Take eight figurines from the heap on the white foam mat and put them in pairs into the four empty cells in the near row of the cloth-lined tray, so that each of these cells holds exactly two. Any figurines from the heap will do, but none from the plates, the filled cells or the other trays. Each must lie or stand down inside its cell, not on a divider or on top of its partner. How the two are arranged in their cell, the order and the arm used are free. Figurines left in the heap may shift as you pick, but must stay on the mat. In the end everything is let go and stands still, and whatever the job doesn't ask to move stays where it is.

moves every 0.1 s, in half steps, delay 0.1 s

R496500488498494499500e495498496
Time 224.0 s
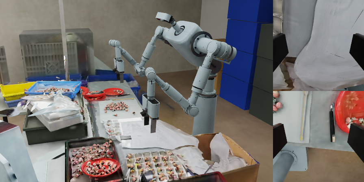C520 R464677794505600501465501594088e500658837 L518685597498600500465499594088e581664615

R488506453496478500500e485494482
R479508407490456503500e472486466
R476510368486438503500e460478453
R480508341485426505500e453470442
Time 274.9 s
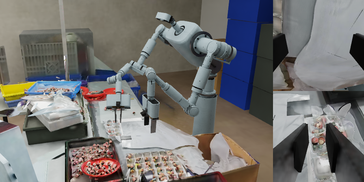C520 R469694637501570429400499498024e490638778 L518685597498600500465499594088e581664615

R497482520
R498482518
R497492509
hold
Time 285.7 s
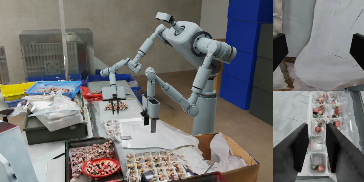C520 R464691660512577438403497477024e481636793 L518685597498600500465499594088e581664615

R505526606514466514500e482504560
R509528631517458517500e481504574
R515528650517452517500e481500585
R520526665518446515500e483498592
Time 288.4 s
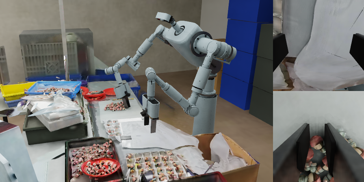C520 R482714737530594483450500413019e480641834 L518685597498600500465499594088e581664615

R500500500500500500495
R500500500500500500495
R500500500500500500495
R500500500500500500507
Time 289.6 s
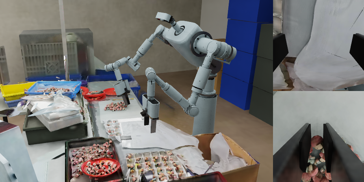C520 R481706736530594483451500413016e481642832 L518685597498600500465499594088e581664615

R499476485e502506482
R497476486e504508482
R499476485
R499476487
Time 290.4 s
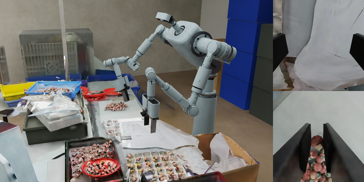C520 R481696730530594483451500413016e479640826 L518685597498600500465499594088e581664615

R499478487
R498488493
hold
hold
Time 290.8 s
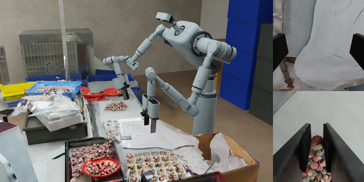C520 R480692728530594483451500413016e477639823 L518685597498600500465499594088e581664615

hold
R499500497e500500500
R497504490499506502500e500502494
R494508481501512503500e502502488
R495510473504518501500e501502479
R492512463504522501500e501500473
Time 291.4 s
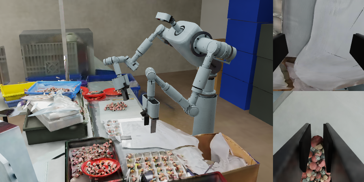C520 R480693725528594482445500417016e478639821 L518685597498600500465499594088e581664615

R491514454503526503500e502502467
R490516447505532504500e503502463
R489518443503534503500e504500459
R489516438503536503500e505500457
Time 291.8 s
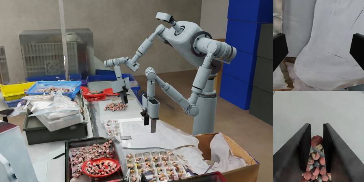C520 R477697715521595479427501432016e478639814 L518685597498600500465499594088e581664615

R488516434503538503500e507500452
R488516427500540504500e508498450
R489514426499542504500e508496450
R490512424498542506500e511496447
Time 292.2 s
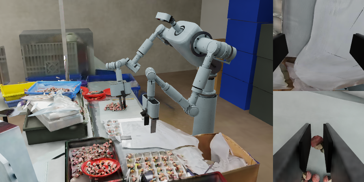C520 R474701700511596475409500458016e480639804 L518685597498600500465499594088e581664615

R490508422496542505500e512496445
R492504423494542504500e513494447
R494502423492542504500e513492447
R497498420490538503500e516490446
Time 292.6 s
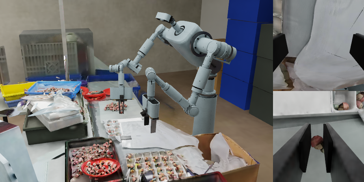C520 R471702684499595470400496491016e482638793 L518685597498600500465499594088e581664615

R498496425490536503500e515488448
R499492427489536502500e516488451
R500490432489532502500e517488455
R503488435487530500500e516488457
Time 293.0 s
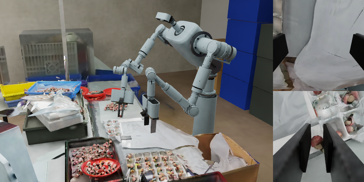C520 R470701668488593464402495521016e485636782 L518685597498600500465499594088e581664615

R503486439487526500500e515488461
R503486446489522502500e515488465
R505488453489520500500e513490471
R506488460490516498500e512492474
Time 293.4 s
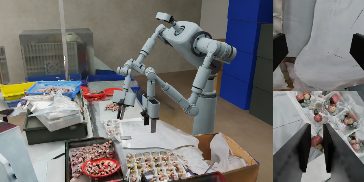C520 R471699655480589459409498540016e489633774 L518685597498600500465499594088e581664615

R503490469491514501500e509492480
R504492478496510500500e506494485
R502496488e503496491
R500498494e501500498
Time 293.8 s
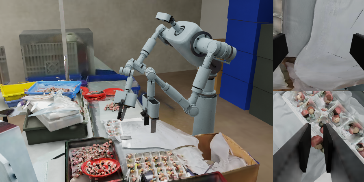C520 R471697649476587457413500548016e490632770 L518685597498600500465499594088e581664615

hold
hold
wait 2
R498512489e503498492
R486536467e511482470
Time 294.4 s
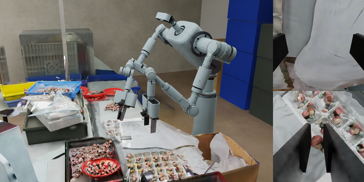C520 R471697648476587457413500549016e491631768 L518685597498600500465499594088e581664615

R477550458e516470457
R479540469e513474464
R493516489e505490487
hold
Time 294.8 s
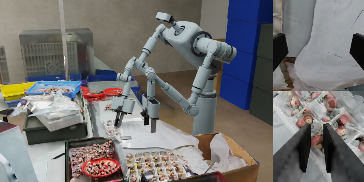C520 R467706641476587457413500549016e494627762 L518685597498600500465499594088e581664615

hold
hold
hold
R500500500498500499514
R500500500498500499507
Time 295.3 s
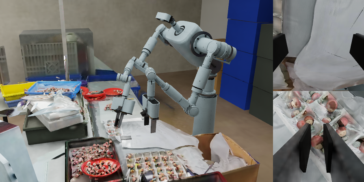C520 R467705641476587456413500549021e494627761 L518685597498600500465499594088e581664615

hold
hold
hold
hold
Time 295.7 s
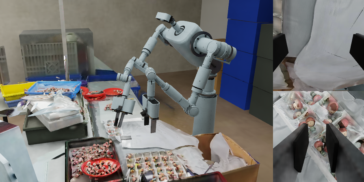C520 R467705641476586456413500549024e494627762 L518685597498600500465499594088e581664615

hold
R500488500
R501476503
R500474504
R499484502
R501488509
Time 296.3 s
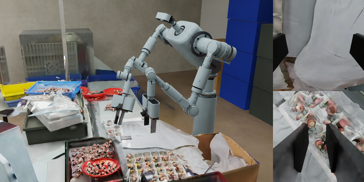C520 R468701641476586456412501548024e492626763 L518685597498600500465499594088e581664615

R502484518
R501482520
R503482520
R503484520
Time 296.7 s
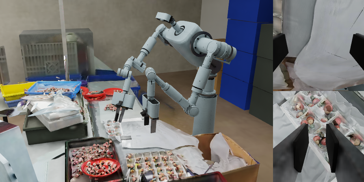C520 R468697645476586456412500548024e490627766 L518685597498600500465499594088e581664615

R504482518
R503482520
R502482522
R503482520
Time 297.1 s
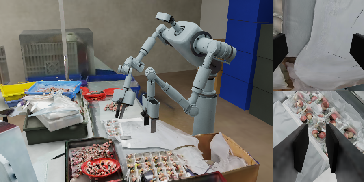C520 R469693649476586456412501548024e487628771 L518685597498600500465499594088e581664615

R503482520
R500492511
hold
hold
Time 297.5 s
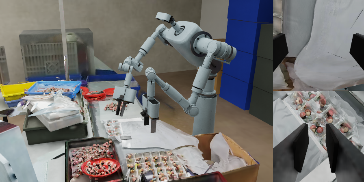C520 R470691653476586456413500548024e485629774 L518685597498600500465499594088e581664615

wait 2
R497506520503504497500e497504509
R486524572510514489500e487514536
R474542635521526478500e477522568
R472548686527536472500e470528593
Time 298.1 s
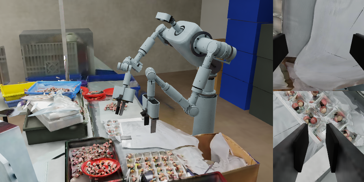C520 R468694663478590463417503555024e483630780 L518685597498600500465499594088e581664615

R479540712530538471500e470528610
R488526717532536471500e475522614
R496512701531532475500e483516604
R502502663524524481500e489510588
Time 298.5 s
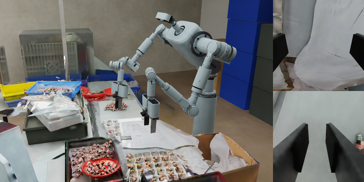C520 R465701709493599490436503577024e477635801 L518685597498600500465499594088e581664615

R503498597514514490500e495504554
R499498536505506498500e497500520
R500500504
hold
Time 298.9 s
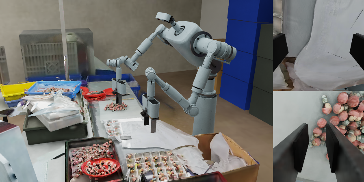C520 R465701726499600500443500582024e476636812 L518685597498600500465499594088e581664615

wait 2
R481500510500512500500e499500508
R436500536500540500500e497500525
R394500567500570500500e497500544
R378500589500584500500e498498552
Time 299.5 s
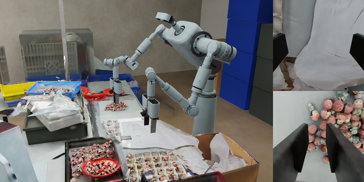C520 R453701733500600499470501595024e476636816 L518685597498600500465499594088e581664615

R392500590500576500500e499498549
R430500564500550500500e501498532
R473500526500520500500e500500513
R496500505
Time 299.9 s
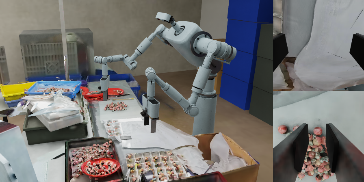C520 R437701747499600500509500600024e476636824 L518685597498600500465499594088e581664615

hold
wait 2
R497528501500512500500e508512496
R492578504500534500500e526534493
R495586507501536498500e529538491
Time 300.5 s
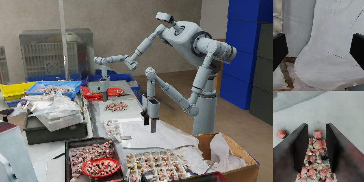C520 R436706747499600499517501598024e477638824 L518685597498600500465499594088e581664615

R500544506501516498500e515520495
R504508501
hold
hold
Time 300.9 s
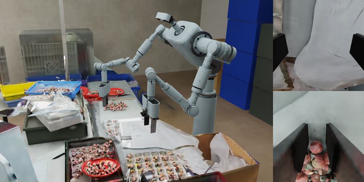C520 R436714748500600500529500596024e480642823 L518685597498600500465499594088e581664615

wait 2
R503500499
R505500498
R505500498
R505500498e488488508
R505500498e488484510
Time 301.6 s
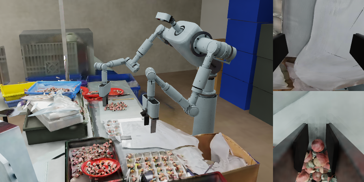C520 R438715747500600499528501596024e480642823 L518685597498600500465499594088e581664615

R504502501
R503500499
R504500500
R504500500
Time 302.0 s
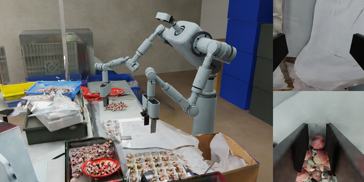C520 R438714747500600500529500596024e479640824 L518685597498600500465499594088e581664615

R504500500
R504500500e493490508
R505500498e491490507
R504500501
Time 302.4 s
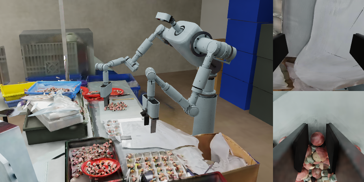C520 R439715747500600500529500596024e478640824 L518685597498600500465499594088e581664615

hold
hold
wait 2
R501500498500500500495
R500500500500500500495
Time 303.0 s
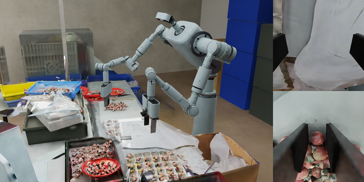C520 R439714747500600500529500596022e478639825 L518685597498600500465499594088e581664615

R500500500500500500495
R501500498500500500495
R500500500500500500495
R500500500500500500495
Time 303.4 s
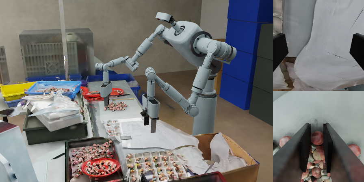C520 R439714747500600500529500596016e478639825 L518685597498600500465499594088e581664615

R500500500500500500495
R500500500500500500495
R500500500500500500495
R500488500500500500507
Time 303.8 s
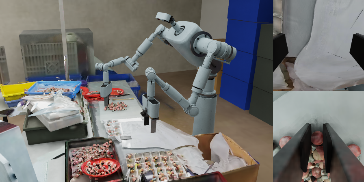C520 R439714747500600500529500596015e478639825 L518685597498600500465499594088e581664615

R501476498
R499472497
R499472497
R501484498
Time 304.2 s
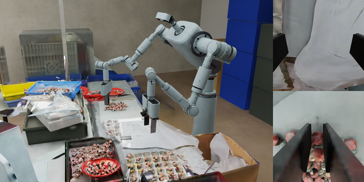C520 R439710746500600500528500596015e477638824 L518685597498600500465499594088e581664615

R502486494
R503480491
R503476486
R504476484
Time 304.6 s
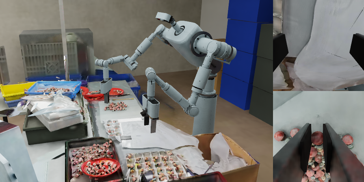C520 R439706746500600500529500596015e476637824 L518685597498600500465499594088e581664615

R503476486
R503476486
R503476486
R503476486
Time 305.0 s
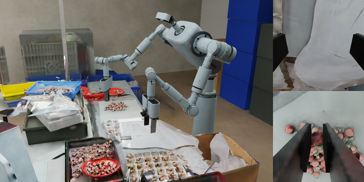C520 R440700742500600500529500596015e475635821 L518685597498600500465499594088e581664615

R503476486
R503478486
R501488492
R501496498
